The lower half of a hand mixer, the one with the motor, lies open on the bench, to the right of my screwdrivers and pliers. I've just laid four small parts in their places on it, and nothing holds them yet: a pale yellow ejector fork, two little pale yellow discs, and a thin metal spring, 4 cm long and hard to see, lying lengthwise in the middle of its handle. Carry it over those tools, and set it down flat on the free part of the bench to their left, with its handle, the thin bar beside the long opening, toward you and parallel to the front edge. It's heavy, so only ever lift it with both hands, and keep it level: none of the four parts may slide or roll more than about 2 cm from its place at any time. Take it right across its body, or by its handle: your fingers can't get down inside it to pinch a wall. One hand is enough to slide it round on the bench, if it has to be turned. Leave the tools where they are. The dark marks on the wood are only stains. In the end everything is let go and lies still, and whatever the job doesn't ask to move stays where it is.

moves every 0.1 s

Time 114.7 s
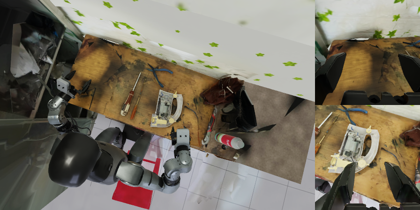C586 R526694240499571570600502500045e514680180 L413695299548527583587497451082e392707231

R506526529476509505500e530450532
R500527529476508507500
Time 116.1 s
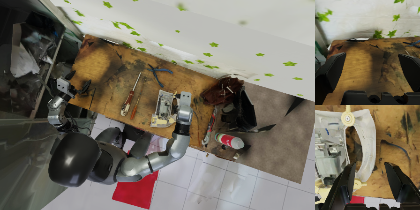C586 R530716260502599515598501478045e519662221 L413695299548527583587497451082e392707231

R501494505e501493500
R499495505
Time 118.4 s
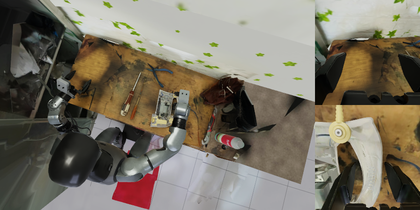C586 R530729265502598518597502478045e516668226 L413695299548527583587497451082e392707231

R501503497
R500503498
R500503498
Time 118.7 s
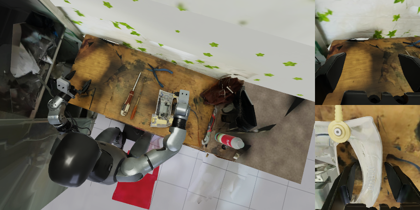C586 R530729265502598517597502478045e516668225 L413695299548527583587497451082e392707231

R500502498
hold
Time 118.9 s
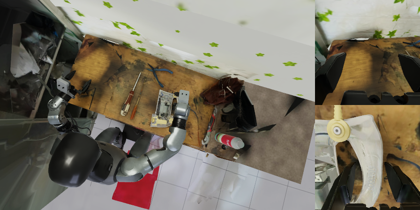C586 R530730265502599517598502478045e516668225 L413695299548527583587497451082e392707231

hold
hold
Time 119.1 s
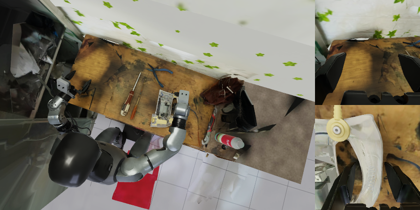C586 R530730265503599517598501478045e516668225 L413695299548527583587497451082e392707231

hold
hold
hold
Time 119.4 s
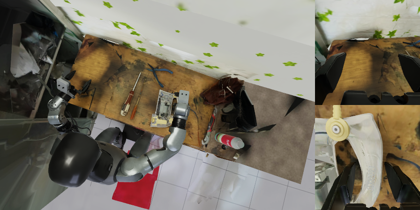C586 R530730265503599516598501478045e516668225 L413695299548527583587497451082e392707231

R500500500500500500460
R500500500501500500460
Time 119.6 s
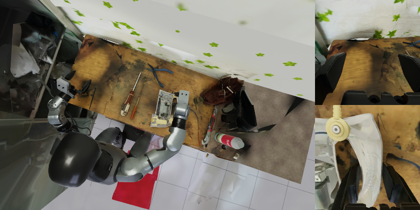C586 R530730265503599517598501478029e516668225 L413695299548527583587497451082e392707231

R500500500500500500469
R500500501500500500474
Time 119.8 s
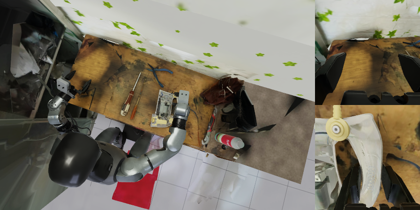C586 R530730265503599517598501478027e516668225 L413695299548527583587497451082e392707231

R500501500500500500474
R500500500500500500474
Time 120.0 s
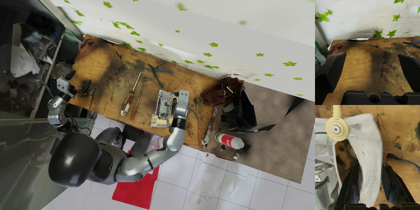C586 R530730265503599517598501478027e516668225 L413695299548527583587497451082e392707231

R499499502500498500490
R499498502500496500490
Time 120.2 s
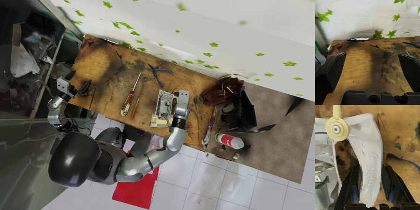C586 R530730265503599517598501479027e516668225 L413695299548527583587497451082e392707231

R498499503500492500490
R497499504500489500490
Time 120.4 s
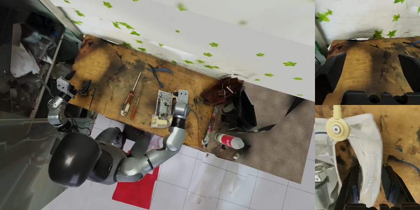C586 R530730265502599517598501482027e516668226 L413695299548527583587497451082e392707231

R497498505500486500490
R496498505500483500490
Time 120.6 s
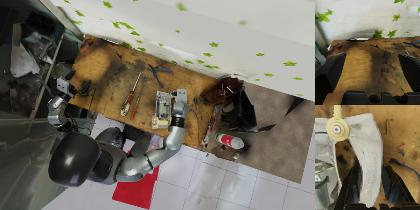C586 R529730266500599517600501493027e515667226 L413695299548527583587497451082e392707231

R495498506500482500490
R495498506500482499490
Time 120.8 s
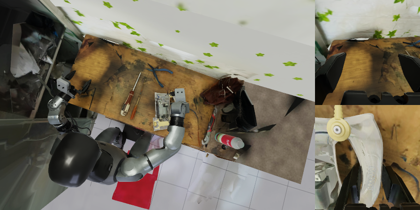C586 R528730267498599517600502503027e515667227 L413695299548527583587497451082e392707231

R495498505500482499490
R494498505501481499490
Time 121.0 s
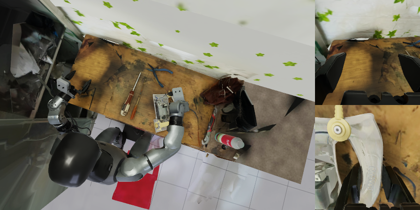C586 R527730268496599517599502515027e515667227 L413695299548527583587497451082e392707231

R494498505501482499490
R494498505500482499490
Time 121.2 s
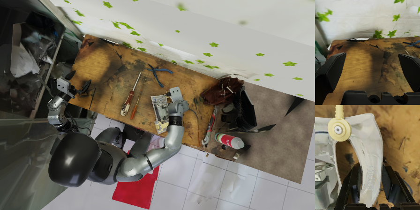C586 R525730269494598517597502525027e515666227 L413695299548527583587497451082e392707231

R493498504500482499490
R493498503500481500490
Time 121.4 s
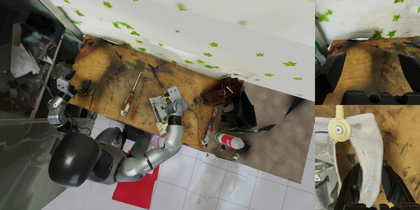C586 R525730269493598516594501533027e515666227 L413695299548527583587497451082e392707231

R491498503500481500490
R492498503500482500490
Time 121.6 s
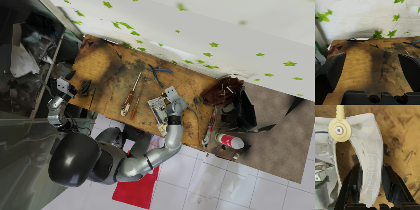C586 R522730270490598515589502546027e515666227 L413695299548527583587497451082e392707231

R492497502500482499490
R492497502501482499490
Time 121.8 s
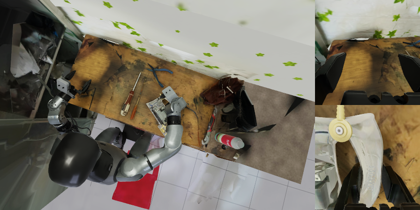C586 R521730270489598513583502555027e515665227 L413695299548527583587497451082e392707231

R491497501501482499490
R491498501500482500490
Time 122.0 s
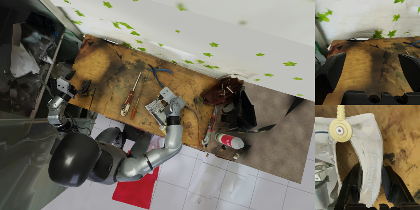C586 R519730270487598513578502562027e516665226 L413695299548527583587497451082e392707231

R492498501500484499490
R494498500500486499490
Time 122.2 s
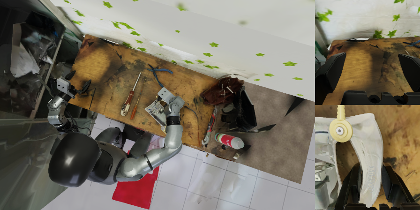C586 R517730270486598511570502571027e516665226 L413695299548527583587497451082e392707231

R494498500501489500490
R496499500501491500490
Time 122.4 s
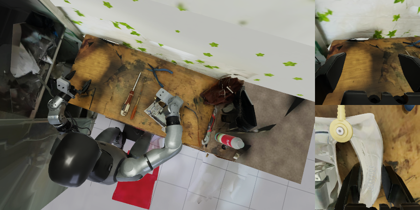C586 R516730270485598510566502576027e516665226 L413695299548527583587497451082e392707231

R499498501501495500518
R501499500500498499518
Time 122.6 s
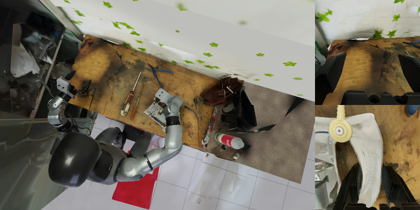C586 R516730270485598510563502577029e516665226 L413695299548527583587497451082e392707231

R502499500500500499514
R502498500
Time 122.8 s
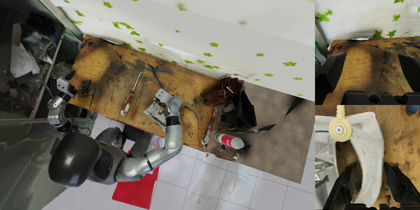C586 R516730270485598510563502578043e516665226 L413695299548527583587497451082e392707231

R502498501
R502498501
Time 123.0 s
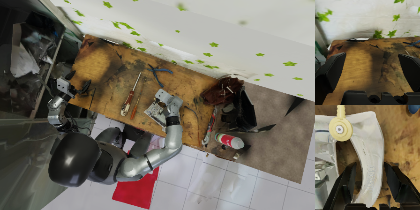C586 R516730270485598510563502578043e516665226 L413695299548527583587497451082e392707231

R502498502
R501499501498500497500
R501499501495500494500
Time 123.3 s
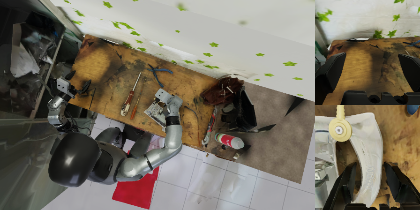C586 R516730270486599509563502578043e516664226 L413695299548527583587497451082e392707231

R502501499490500488500
R504502496486501483500
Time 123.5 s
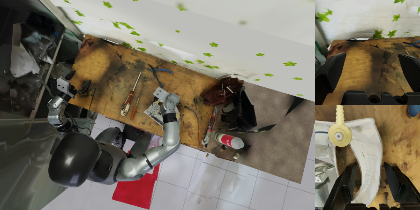C586 R515729271491599505562502578043e514664229 L413695299548527583587497451082e392707231

R506502495485501480500
R508501494484502479500e476508523
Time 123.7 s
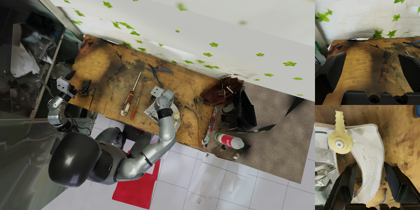C586 R514730271502600496561502579043e510664234 L413695299548527583587497451082e392707231

R509501494486502481500e477509519
R510499496489502483500
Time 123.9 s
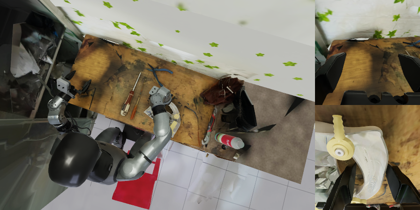C586 R515730270515598486562502579043e505667238 L413695299548527583587497451082e392707231

R510497497491502487500
R508498498493501489500
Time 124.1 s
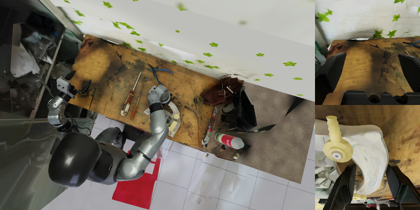C586 R515730270521596480562502578043e502667240 L413695299548527583587497451082e392707231

R508498499496501493500
R506498499498500496500
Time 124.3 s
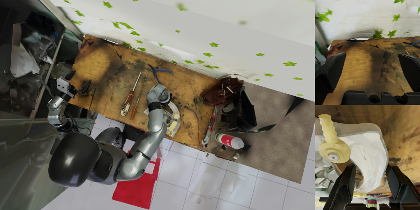C586 R516730269524595478563502578043e500668241 L413695299548527583587497451082e392707231

R505498500
R502499501
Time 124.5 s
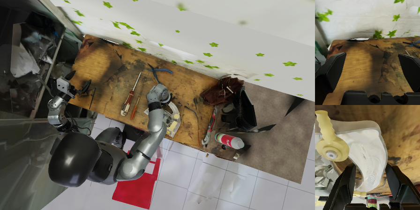C586 R516730269524595478563502578043e500668241 L413695299548527583587497451082e392707231

R502499501
R502499500
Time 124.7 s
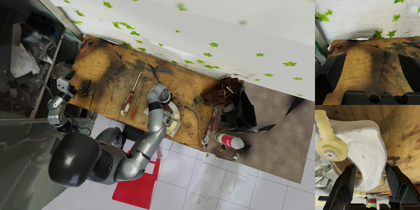C586 R517730269525594478563502578043e500668241 L413695299548527583587497451082e392707231

R502499500
hold
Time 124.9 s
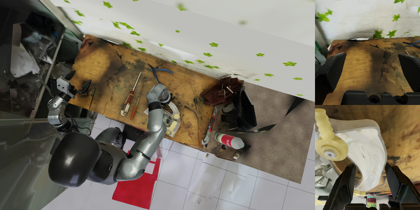C586 R517730269525594478563502578043e500668241 L413695299548527583587497451082e392707231

hold
hold
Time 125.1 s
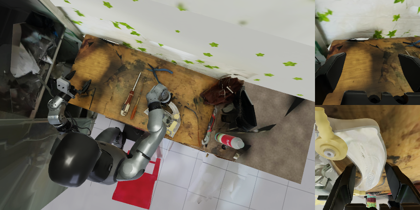C586 R517729269525594478562502578043e500668241 L413695299548527583587497451082e392707231

hold
R500500500501500500460
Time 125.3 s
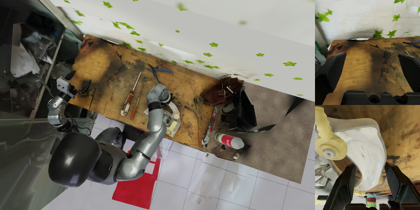C586 R517729269525594478563501578036e500668241 L413695299548527583587497451082e392707231

R500500500500500500460
R499500500500500500471
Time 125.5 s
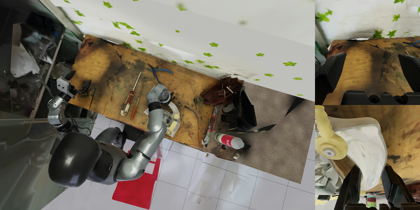C586 R517729269526594478563501578027e500668241 L413695299548527583587497451082e392707231

R500500501500500500473
R500500501500500500473
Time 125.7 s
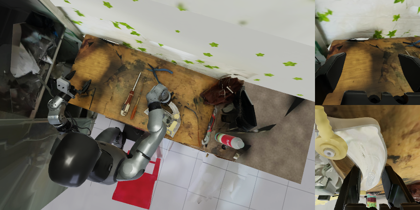C586 R517729269526594478563501578027e500668241 L413695299548527583587497451082e392707231

R500500501500500500473
R498499501500497500490
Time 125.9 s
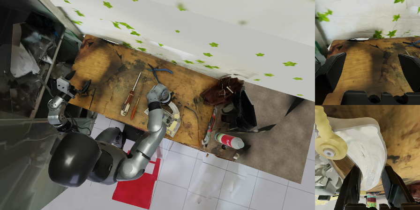C586 R517729269525594478563501578027e500668241 L413695299548527583587497451082e392707231

R496498500500495500490
R493498501500491500490
